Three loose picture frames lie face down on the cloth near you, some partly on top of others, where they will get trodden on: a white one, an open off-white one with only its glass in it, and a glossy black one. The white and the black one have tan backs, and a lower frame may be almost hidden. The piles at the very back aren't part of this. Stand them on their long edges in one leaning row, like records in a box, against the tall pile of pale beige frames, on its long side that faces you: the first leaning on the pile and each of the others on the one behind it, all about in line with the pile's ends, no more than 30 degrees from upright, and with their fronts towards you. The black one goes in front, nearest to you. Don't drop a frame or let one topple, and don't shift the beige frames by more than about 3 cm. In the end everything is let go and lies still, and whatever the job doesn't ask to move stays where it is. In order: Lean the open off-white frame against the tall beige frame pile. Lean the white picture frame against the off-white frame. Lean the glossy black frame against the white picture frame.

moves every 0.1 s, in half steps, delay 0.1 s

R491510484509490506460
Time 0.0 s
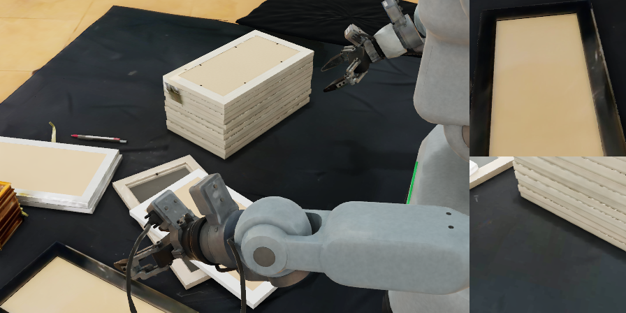C538 R558678551420559506508500600102e692583531 L465672410431555547558504581101e604618350

R481522470519478509460
R478532462521474510460
R476530463522474512468
R476532461522474512481
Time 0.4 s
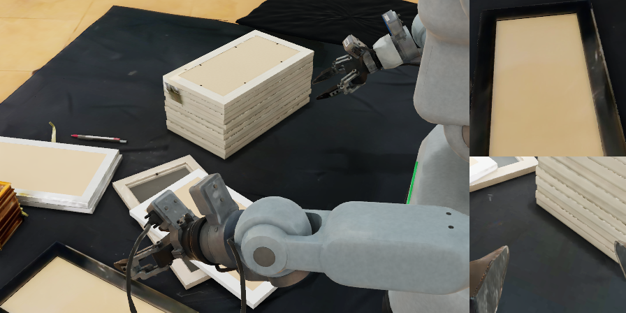C538 R554681545415553501493487599057e689587533 L465672410431555547558504581101e604618350

R478534464520476512490
R478532464520476512500
R478532462522476512500
R476532461522474512500
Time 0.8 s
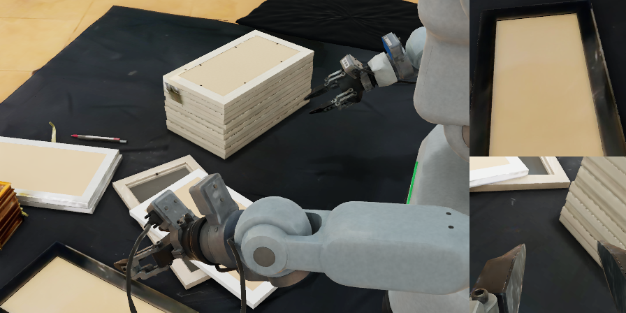C538 R550687538412547494478472593043e685593534 L465672410431555547558504581101e604618350

R476532461520474512500
R476530465522476512500
R476532463522476512500
R476532461521476510500
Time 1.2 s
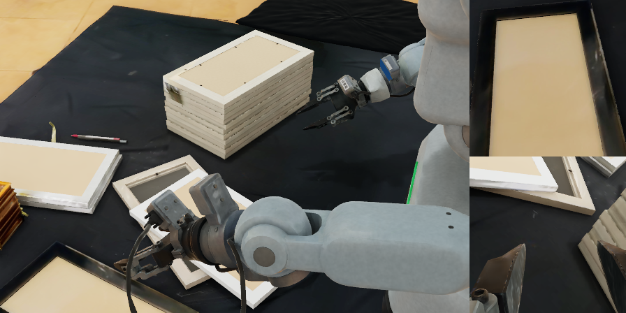C538 R545692530410540484465454581043e679601534 L465672410431555547558504581101e604618350

R476530463521476510500
R474528463522474512500
R474530465522474512500
R476530465520476512500e454528520
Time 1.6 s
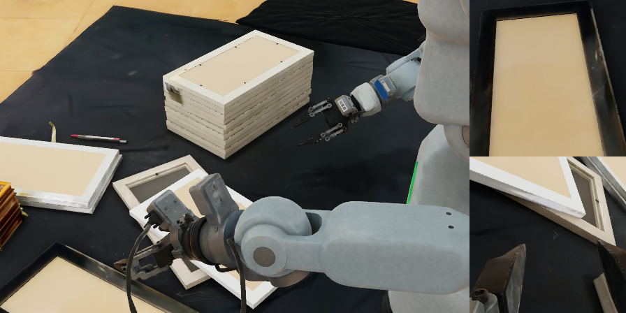C538 R540699520411536472454436562043e671609534 L465672410431555547558504581101e604618350

R476530465520476512500e453524526
R478530462522472512500
R476528463522474512500
R476528465522476512500
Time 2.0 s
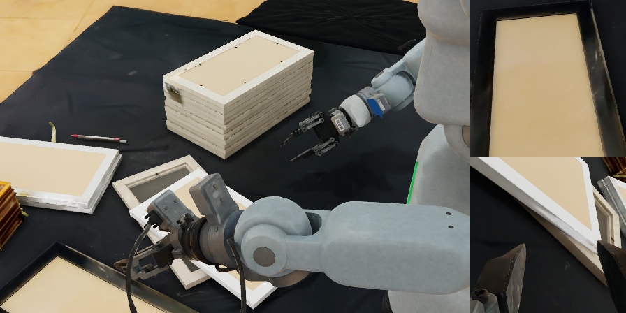C538 R536704514414534462451425544043e663613537 L465672410431555547558504581101e604618350

R476526465520474512500e446516529
R477526468520474512500e443510537
R479528468525472510500
R479528468525474510500
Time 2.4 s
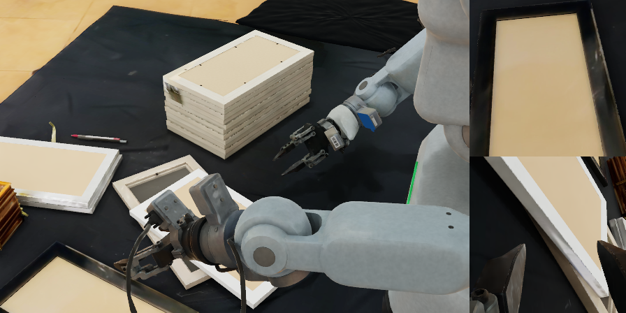C538 R531710505420533450453414519043e652618541 L465672410431555547558504581101e604618350

R475524469522476512500
R477522471522474512500e444508520
R476522473522474512500e441504524
R480522476522474512500
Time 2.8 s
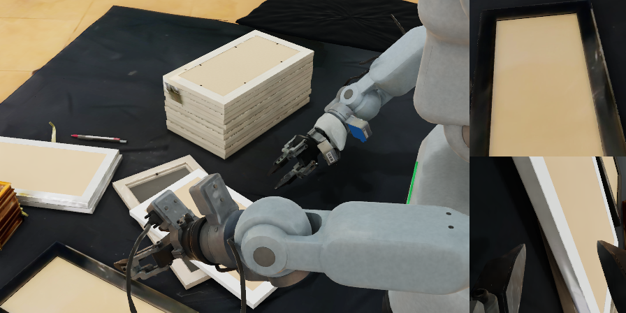C538 R527715499427536442459409495043e642620543 L465672410431555547558504581101e604618350

R481520478521476510500
R487514483513484506500
R486508489507492505500
R490510488506494503500
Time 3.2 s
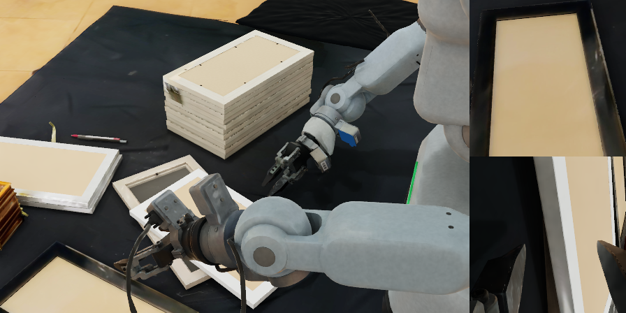C538 R524718495433539437467408479043e635621545 L465672410431555547558504581101e604618350

R490510488506494503500e476500508
R490508490506494503500e476498510
R492508490506492501500
R492508490506494501500
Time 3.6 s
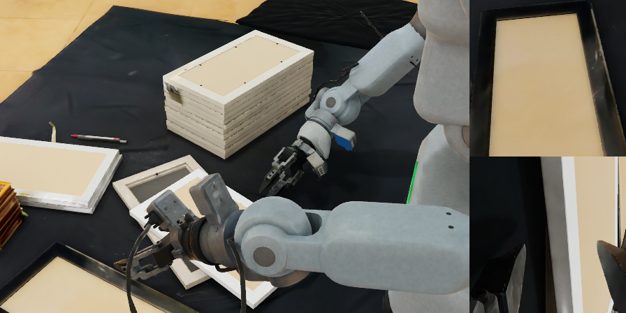C538 R523720493435540435470408474043e630622546 L465672410431555547558504581101e604618350

R492506490504496503500
R497506493
hold
hold
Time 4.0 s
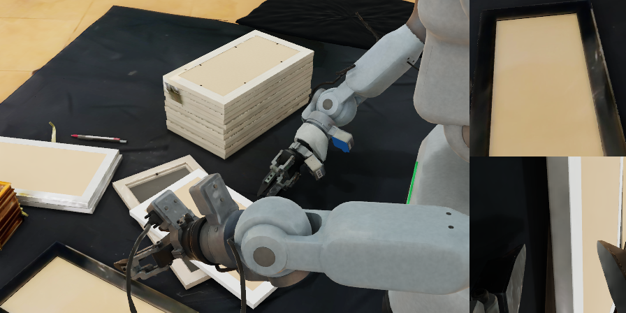C538 R522721492436540434471409471043e628622546 L465672410431555547558504581101e604618350

hold
hold
R488504488
R478508478
R476506475
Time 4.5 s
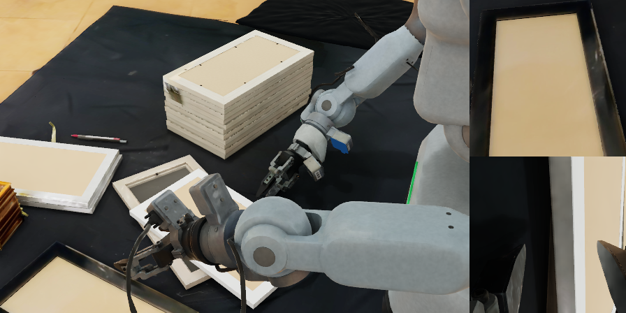C538 R521722491436541435471409471043e628623545 L465672410431555547558504581101e604618350

R481504482
R486504487
R491504492
R493502493
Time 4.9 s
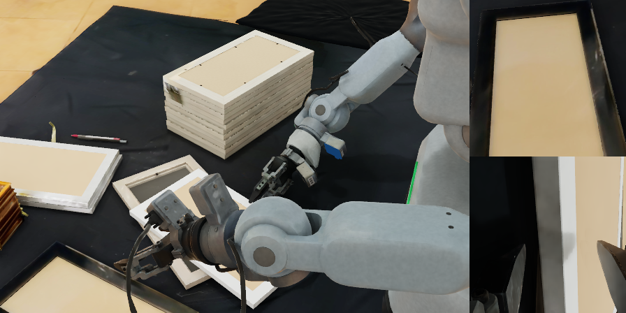C538 R516722486436540434472408471043e624625542 L465672410431555547558504581101e604618350

R491502492
R490500490
R488500490
R490502490
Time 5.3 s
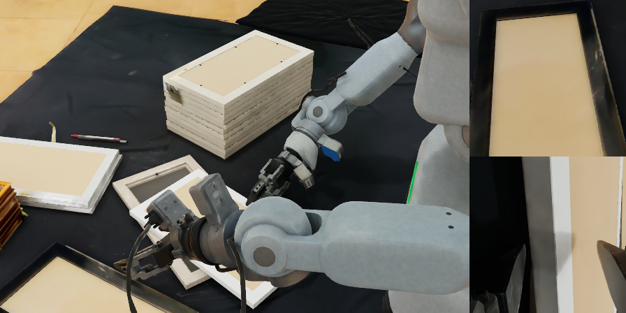C538 R515723485436540434472408471043e623625541 L465672410431555547558504581101e604618350

R493502493
hold
Re497496508
Re498496510
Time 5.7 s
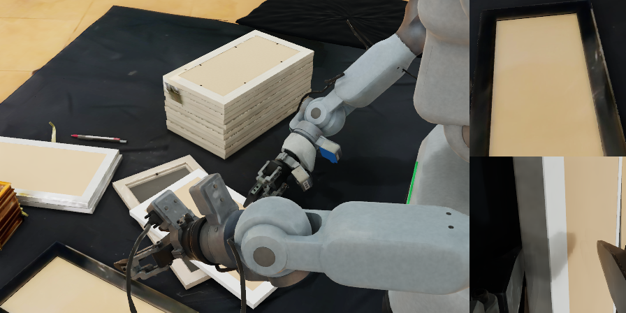C538 R513723483436540434472408471043e622626541 L465672410431555547558504581101e604618350

hold
hold
hold
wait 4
R500500502500502500460
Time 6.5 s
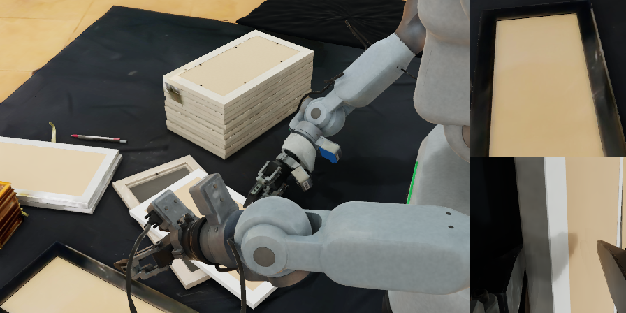C538 R513723483436540434472409471043e622625541 L465672410431555547558504581101e604618350

R500500500500502500460
R500498498500500500469
R500498498500500500476
R500498498500500500476
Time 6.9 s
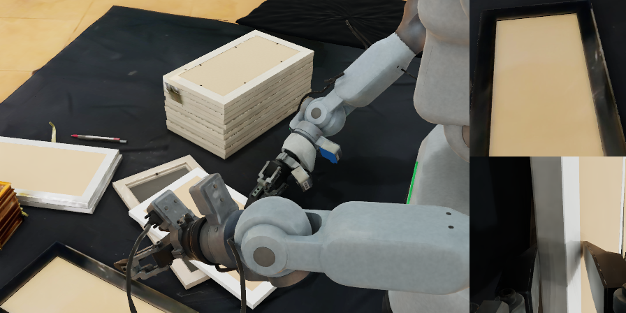C538 R513723484436541435471409471026e622625542 L465672410431555547558504581101e604618350

R500498498500500500476
hold
hold
R499464496
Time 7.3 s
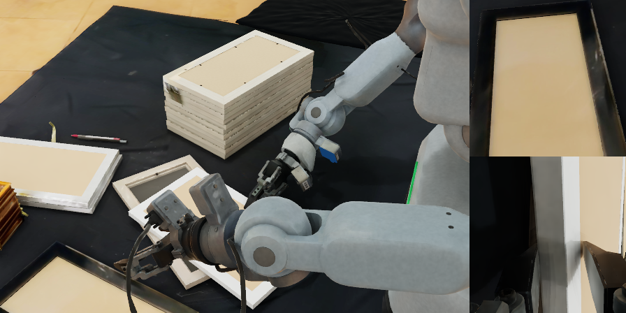C538 R513723484436541435471409470026e622625542 L465672410431555547558504581101e604618350

R497426493
R492404488
R489400484497498504479
R487402479505498497482
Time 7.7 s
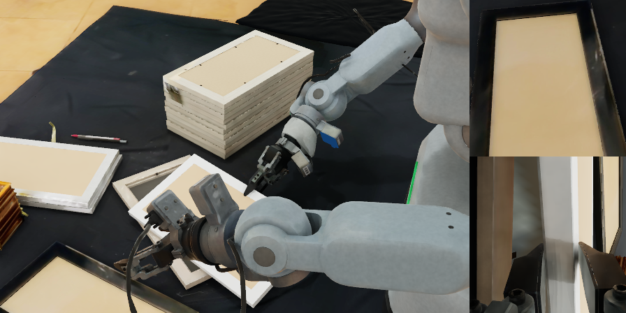C538 R513713484436542436470409470020e628622547 L465672410431555547558504581101e604618350

R487404481512500488484
R489400482515498484485
R489400484519498483486
R492404488521498483486
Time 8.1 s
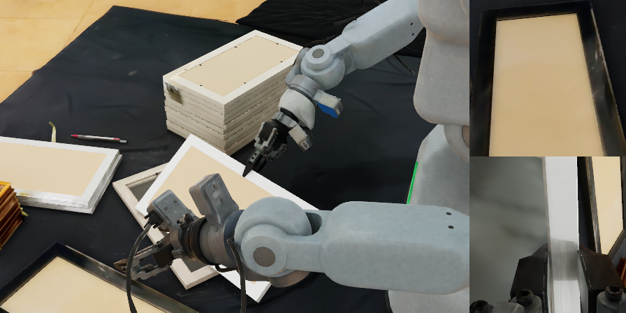C538 R512697482441554440461416462015e633616553 L465672410431555547558504581101e604618350

R488402488519498485486
R486430489509498495490
R483460491
R492488497
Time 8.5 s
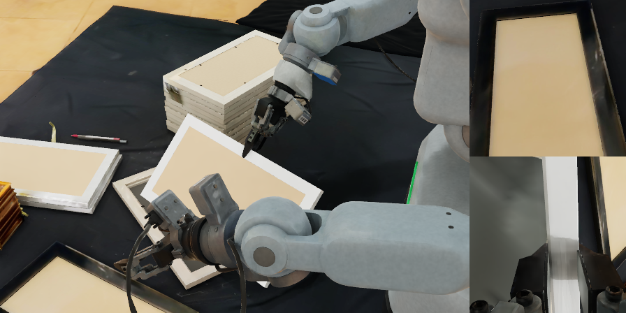C538 R512683481450569448451428451015e631614556 L465672410431555547558504581101e604618350

R494492497
R495490495
R495490495
R495492495
R495492495
R495490495
R495490495
R495492495
R495492495
R495490495
R523484496505508493490
R553476499513516486490
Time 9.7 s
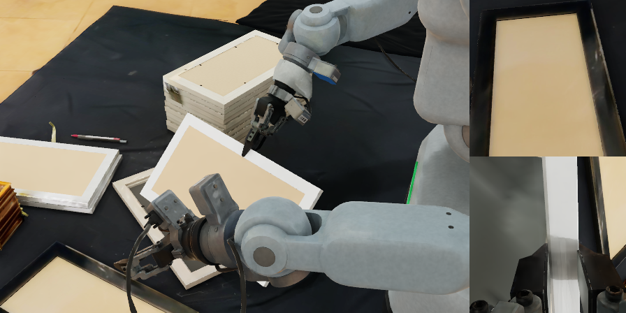C538 R513683482450571450449429451015e632613556 L465672410431555547558504581101e604618350

R549470488510510490490
R547466486508510489490
R555466498513518486490
R541472495508512491490
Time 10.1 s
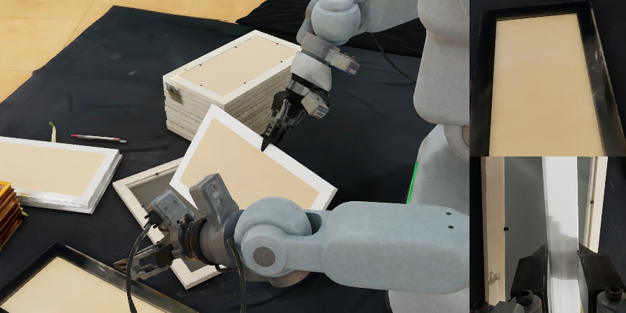C538 R524680484454581464436442450015e636612557 L465672410431555547558504581101e604618350

R537470496506512489490
R549472513511520482490
R551468519512522480490
R543466520509522483490
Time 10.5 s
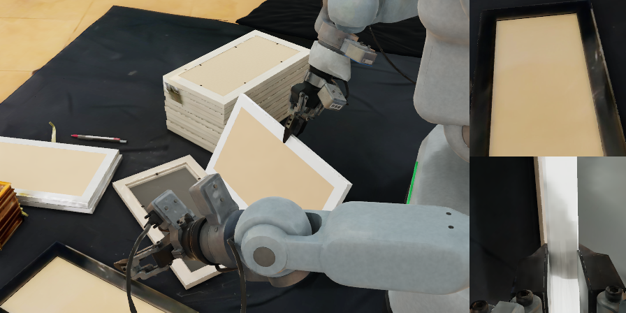C538 R535677487462590477422456455015e638612556 L465672410431555547558504581101e604618350

R533470534509526483490
R525472543509526483490
R517474552507528483490
R510478559507530485490e465476534
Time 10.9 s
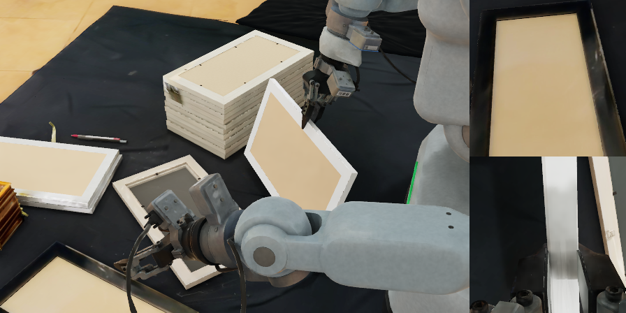C538 R544674494473596489410470467015e637613556 L465672410431555547558504581101e604618350

R503482565505530485490e455450559
R501486575507528485490
R493492550505516493490
R491494551503516492490
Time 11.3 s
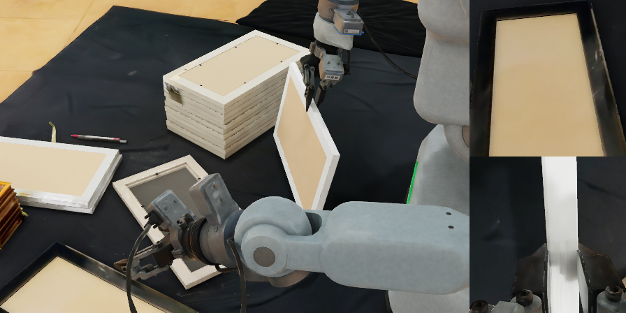C538 R547671508485599498402485488015e629604566 L465672410431555547558504581101e604618350

R497496560500524488490e479452537
R491496559503520492490
R485498560503520494490
R491500561500524490490
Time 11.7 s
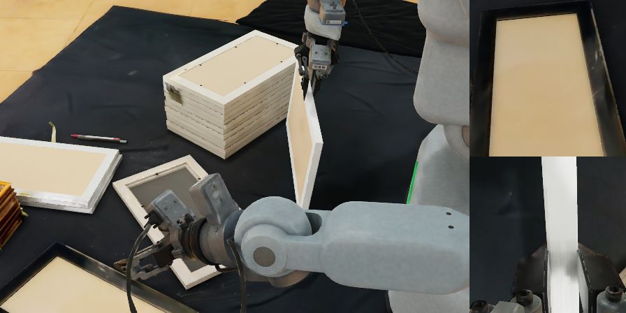C538 R547671517491600500400491500015e627597571 L465672410431555547558504581101e604618350

R487500563503522492490e488466522
R483500564501522494490
R488502567497524491490
R486502567501522492490
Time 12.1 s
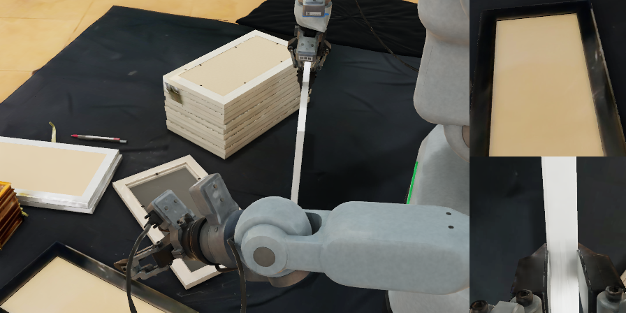C538 R547671529500600499402500518015e625592575 L465672410431555547558504581101e604618350

R482500566501522494490e487472516
R484504566497526491490e487470516
R486504569499524492490
R481504572499524494490
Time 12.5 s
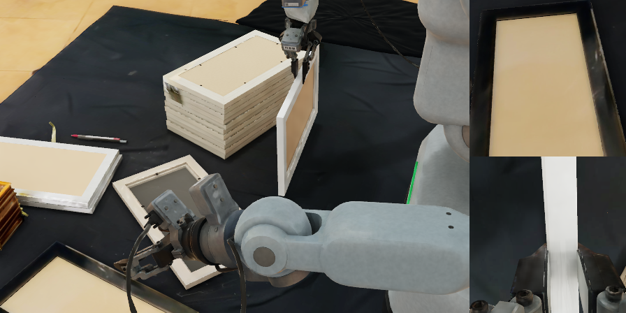C538 R545673541506600497406507534015e624587577 L465672410431555547558504581101e604618350

R484506568497526493490
R482504566499522496490e486476512
R480504566497522495490e481472513
R483506574497526493490
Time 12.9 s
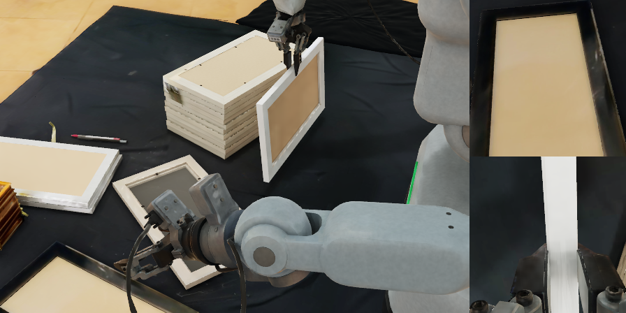C538 R543674552510599494413512547015e622585578 L465672410431555547558504581101e604618350

R483508572499524494490
R482506558495520495490
R479504547492518497490e472482507
R482504546494516497490e472474509
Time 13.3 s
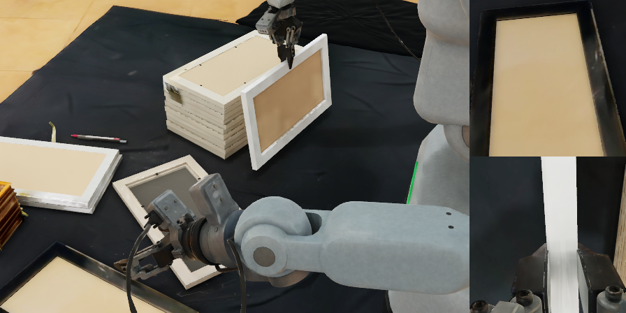C538 R540676565514598488423519561015e618584579 L465672410431555547558504581101e604618350

R489502541498508498490
R485506526
R482510511
R484510507e477484504
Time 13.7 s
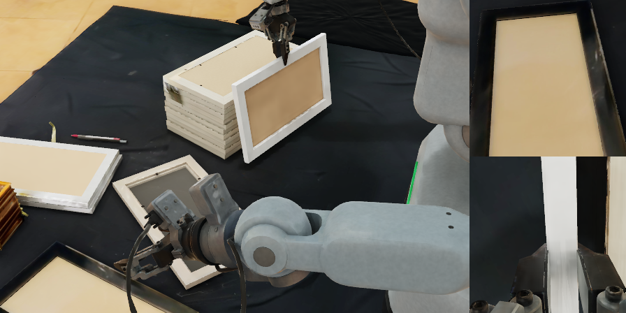C538 R538677572515598486427521565015e614581580 L465672410431555547558504581101e604618350

R488508512e481478507
R491506517
R487506514
R489504504
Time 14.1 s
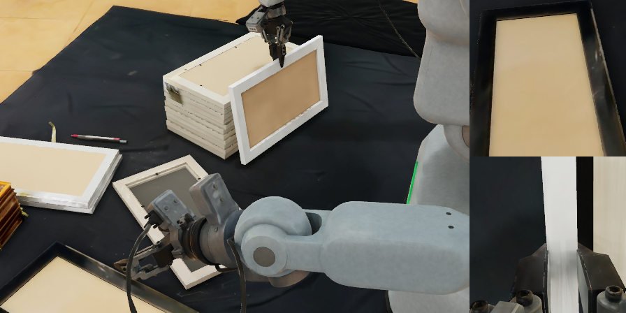C538 R536680574515598485427521565015e611579580 L465672410431555547558504581101e604618350

R491504503e487482506
R496504501e489478506
R499500506
R497498504
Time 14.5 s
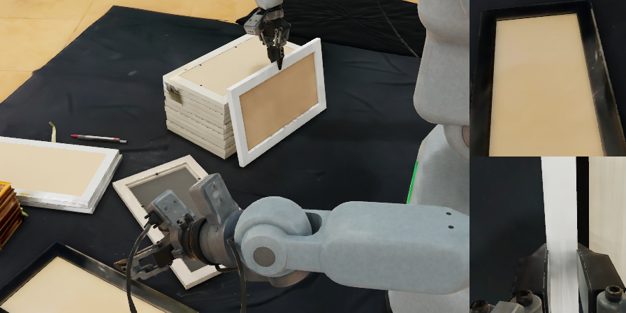C538 R535681573515598485427521565015e609577581 L465672410431555547558504581101e604618350

R496498501
R496498501
R496498501
R496496501
R496498499
R498498500
hold
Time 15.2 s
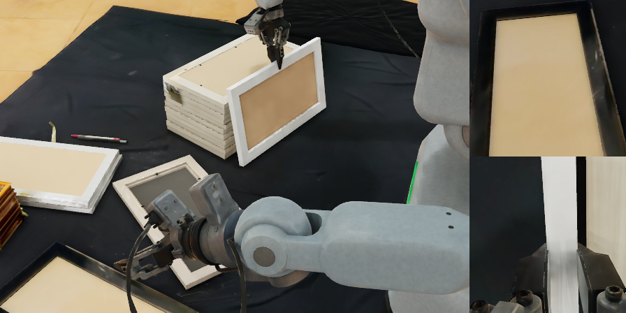C538 R535681574515598485427521565015e609577581 L465672410431555547558504581101e604618350

hold
R498498500500500500528 L500500500500500500460
R498498500500500500528 L500500500500500500460
R500500500500500500524 L500500500500500500464
R502502500500500500508 L500500500500500500484
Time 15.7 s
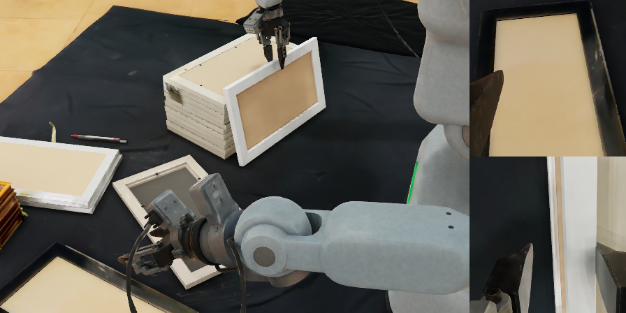C538 R534681574514598485427521565034e609577581 L465672410431555547558504581072e604618350

L500500500500500500495
hold
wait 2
R500492500
R498482502
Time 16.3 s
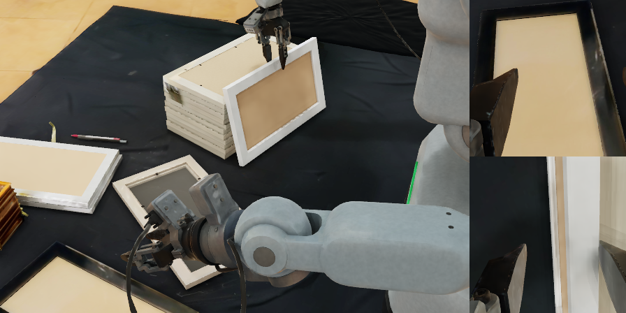C538 R535681574514598485427521565042e609577581 L465672410431555547558504581057e604618350

R495472505
R493468507
R494458489505494505500e510460512
R495448469510488512500e524452514
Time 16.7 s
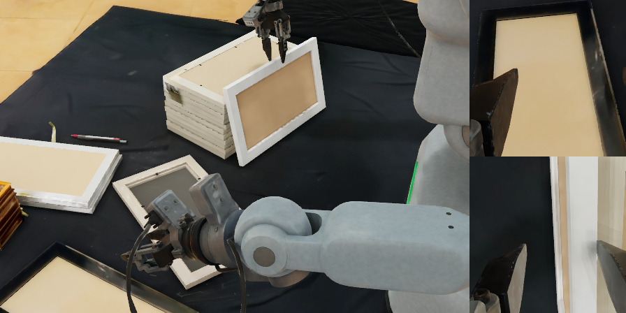C538 R534675574514598485426520565042e610574582 L465672410431555547558504581057e604618350

R500462455513480517500
R499482449513474521500
R502498441510472522500 L503498529493506493500
R503504438510474522500 L504494560486510485500
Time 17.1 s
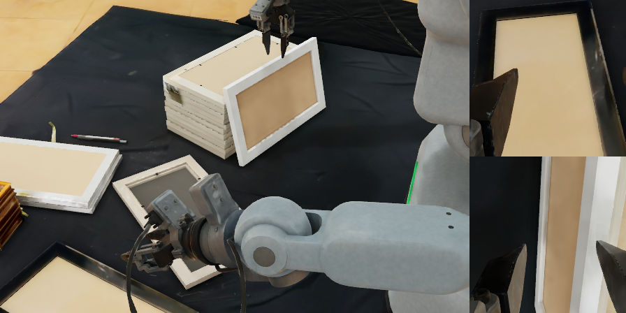C538 R533669566502600495417504555042e617568584 L465673410432557547559503581057e602618350

R502510431510474522500 L506484580486514487500
R501516427508474524500 L514488582488516488500e438502485
R504512454504484513500 L512496549493510493500e456496482
R506518454502484511500 L516500546491508494500
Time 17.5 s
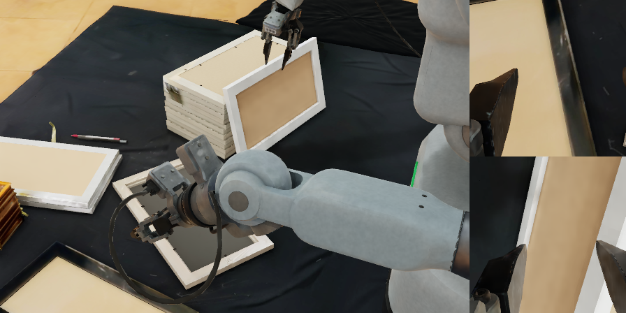C538 R532671554486599501409486540042e624568584 L468672423443568546566504575057e591618347

R493522448507478519500 L529512556486510487500
R504520452502484513500 L521500553494510491500e389426413
R507526448500484512500 L528512537485512491500e380420430
R493530448504480521500 L541522554486512487500
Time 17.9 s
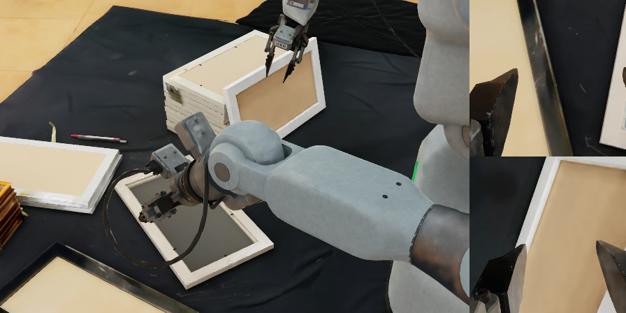C538 R530674546474597502408475529042e626569583 L471673432450574544569504572057e575609336

R506528452502484513500 L529512542491512492500
R505530450500484512500 L530514540491510492500
R489536447502478521500 L537522545488510490500e396454504
R502534454500484512500 L526514535491510494500
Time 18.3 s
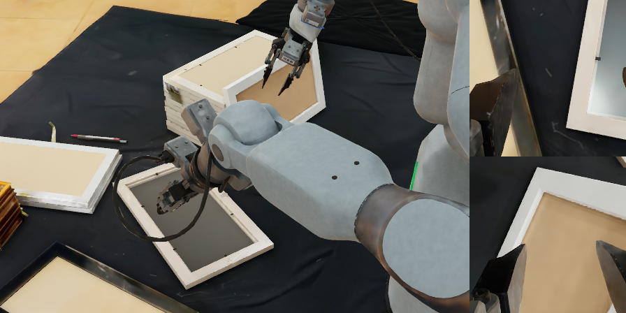C538 R528679537461592500409461516042e627572582 L479677440459581541574503567057e556600332

R502536456498484510500 L526514535491510494500
R484540452500480520500 L537524543490508490500
R499538461500486512500e506532489 L529518534491508492500
R502542464498484510500e508534487 L527520531491508492500e432478531
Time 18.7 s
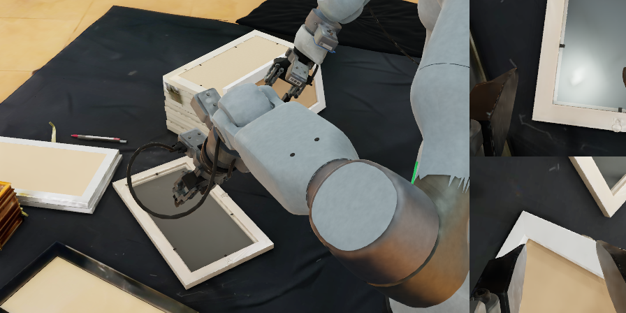C538 R526685528450587494413451505042e627576581 L485681449466586538578503563057e540595336

R483544460498480520500 L534528537488510490500e421478543
R493538470498486514500 L523520529491508494500
R499542473498486512500 L525522529491508494500
R484546467498480520500 L537532533488508490500e438488554
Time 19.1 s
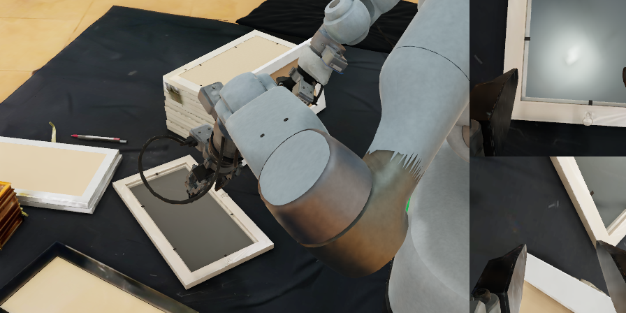C538 R523692520442580486420441495042e627583579 L492685455473590534581502558057e529592343

R495542473498486512500 L525522529493508493500
R495544481498486510500 L518522526494506497500
R480544474497478520500 L531536530491506494500
R491540482496484511500 L532526528495506493500e466498543
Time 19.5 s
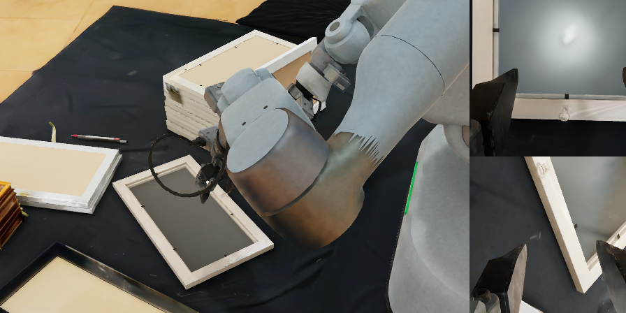C538 R519698514434571476429430487042e625588576 L498691461480593530584500554057e521592352

R494544489496486509500 L522528522
R479542480495480519500 L525538529
R490540486498486512500 L532532524
R495542495498486510500 L531536522e479502539
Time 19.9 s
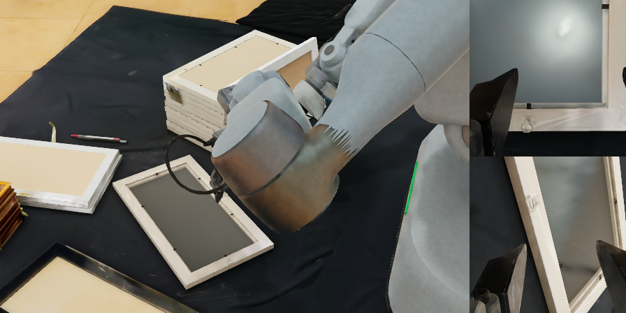C538 R515705509430562465440422482042e621595573 L505697468483594530585499553057e517595360

R482538485493478519500 L527544529e472504552
R489536494496486511500e484536477 L523532520
R493536505497488508500e486532477 L516534515
R487526494494484513500 L513540519e487508540
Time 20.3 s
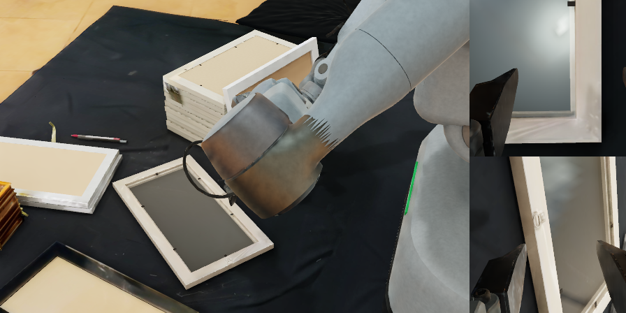C538 R513711507429555455449417479042e617600570 L510703472483594530585499552057e514596367

R484528497496486513500 L521542520e484506546
R493522505499494506500 L507526505
R493520505499494504500 L497520506
R491514496497492506500 L499522508
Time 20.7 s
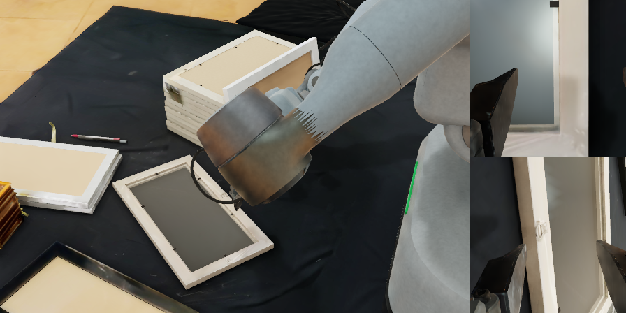C538 R510715505430546446458412478042e612606565 L513710476483594529585499553057e512598374

R488516498499494504500 L503522509e489498527
R492514501499496504500 L503522505e485492526
R494510499499496504500 L497516504
R496512497500494502500 L495514503
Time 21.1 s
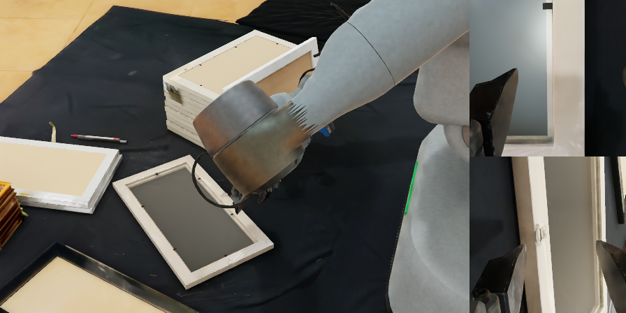C538 R508717504430543442462410479042e609609562 L513714478483594529585499553057e511598378

R494510497500494502500 L499514506
R492508499499496504500 L501516506
R496508499 L504512503e493496517
R500506500 L502506498e492492513
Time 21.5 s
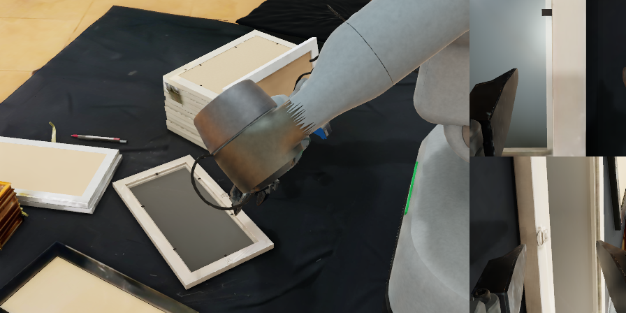C538 R507718504431540440465409479042e606611560 L513716479483594529585499553057e511599380

L498502500
L496500501
hold
hold
